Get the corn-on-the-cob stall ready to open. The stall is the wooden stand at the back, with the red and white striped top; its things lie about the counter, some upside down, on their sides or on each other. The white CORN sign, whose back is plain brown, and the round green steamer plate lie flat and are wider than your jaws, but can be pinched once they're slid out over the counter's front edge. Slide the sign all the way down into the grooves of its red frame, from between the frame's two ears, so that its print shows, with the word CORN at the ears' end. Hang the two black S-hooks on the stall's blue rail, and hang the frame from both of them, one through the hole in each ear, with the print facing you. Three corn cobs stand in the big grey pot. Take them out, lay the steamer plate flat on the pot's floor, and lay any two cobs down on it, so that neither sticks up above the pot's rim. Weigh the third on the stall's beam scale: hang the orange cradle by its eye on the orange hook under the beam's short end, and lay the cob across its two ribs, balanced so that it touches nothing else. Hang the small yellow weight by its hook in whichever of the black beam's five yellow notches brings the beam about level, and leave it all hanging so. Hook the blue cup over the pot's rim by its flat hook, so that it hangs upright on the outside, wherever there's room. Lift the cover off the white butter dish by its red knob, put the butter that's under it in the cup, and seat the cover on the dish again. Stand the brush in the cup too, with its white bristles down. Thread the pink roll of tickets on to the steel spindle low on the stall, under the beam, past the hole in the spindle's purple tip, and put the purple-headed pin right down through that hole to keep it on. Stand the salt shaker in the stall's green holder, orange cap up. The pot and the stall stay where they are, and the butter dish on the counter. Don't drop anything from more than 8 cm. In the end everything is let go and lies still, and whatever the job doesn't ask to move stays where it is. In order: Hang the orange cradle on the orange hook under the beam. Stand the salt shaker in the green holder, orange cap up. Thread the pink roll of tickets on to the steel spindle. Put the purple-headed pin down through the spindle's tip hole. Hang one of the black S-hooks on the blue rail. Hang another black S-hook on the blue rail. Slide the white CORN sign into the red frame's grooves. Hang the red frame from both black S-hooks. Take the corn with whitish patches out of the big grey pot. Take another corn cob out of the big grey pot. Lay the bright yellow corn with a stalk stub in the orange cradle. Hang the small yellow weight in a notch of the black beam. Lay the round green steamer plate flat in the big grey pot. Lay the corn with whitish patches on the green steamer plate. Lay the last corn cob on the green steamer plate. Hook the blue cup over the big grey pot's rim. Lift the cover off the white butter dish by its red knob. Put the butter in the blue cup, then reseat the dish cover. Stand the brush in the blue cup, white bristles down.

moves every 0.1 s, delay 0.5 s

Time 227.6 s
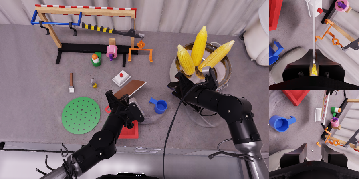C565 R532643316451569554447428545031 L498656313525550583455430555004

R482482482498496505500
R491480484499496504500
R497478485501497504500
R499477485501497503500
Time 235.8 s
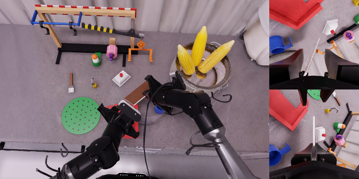C565 R514652313451575544447434553004 L496658300517569570420468551040

R554499471508507481498 L509511486473469475500
R547499477508507484498 L510510484473468475500
R542499482507506486498 L511510482473468475500
R534501489505505488498 L511510481473466475500
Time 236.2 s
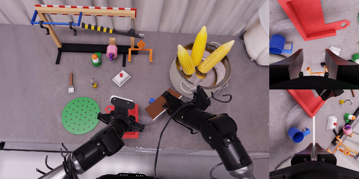C565 R534646296471579553436442551004 L497665297515586549402506520040

R528502494504505489498 L510512480472465476500
R519504502502504491498 L509513478471464477500
R512505508501503493498 L509512479472463477500
R508506512501502494498 L510507482473461477500
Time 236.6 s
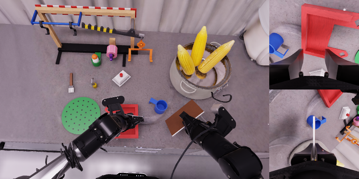C565 R547644285484578561431447550004 L497669294519593531404525485040

R507507513501502494498 L510503484474460476500
R506507513500502494498 L510498487473459477500
R506505513501502494498 L510496489473458477500
R505505512501501495498 L510495492475462480500
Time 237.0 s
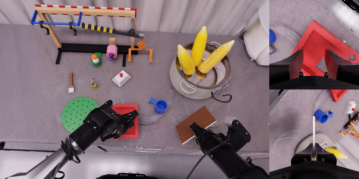C565 R553642279490576564430449550004 L497675289528595512424530442040

R502503509501501497498 L509494494477465481500
R500502505 L509492496485477486500
R500501502 L508490497491486489500
L508489498495492492500
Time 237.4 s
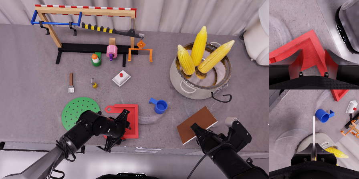C565 R554643279492576564430450550004 L496680284541591502461519410040

L507490498496494493500
L507490498496494493500
L507490498496495493500
L507492498497496494500
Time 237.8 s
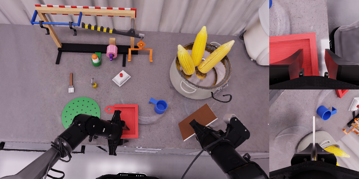C565 R555644281495576565429452551004 L496682283550587499492504400040

L506495498498497496500
L503497498498498497500
L502498499
hold
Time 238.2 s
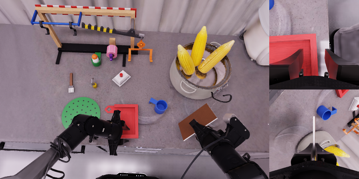C565 R555644281495576565429452551004 L496681283551586499495502400040

hold
hold
hold
L501509500
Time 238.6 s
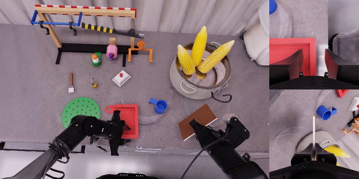C565 R555644281495576565429452551004 L498679282555583499498500400040

L501515500
L502519501
L502520502
L502518501
L501515501
L501514500
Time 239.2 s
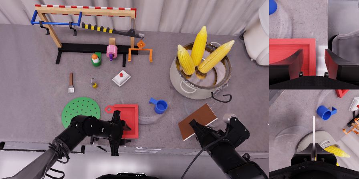C565 R555644281495576565429452551004 L498680282556583499499500400040

L501515500
L501514500
L501513500
L501512500
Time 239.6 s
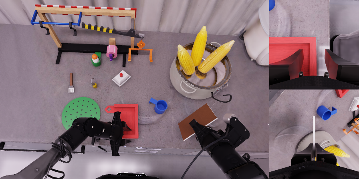C565 R555644281495576565429452551004 L498684282556583500499501400040

L501510499
L500508499
L500507498
L500507498
